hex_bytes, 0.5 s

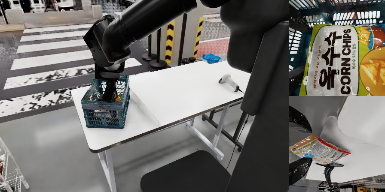R 912 650 1085, 48 57 67, 33 -82 46, 63. L -229 641 722, -33 94 -8, 94 33 -3, 83. Camera 660, 0 55 84, 100 -1 0

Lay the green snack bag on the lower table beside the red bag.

9359635A88908527BB00080D7D878F7FE8447F11BC
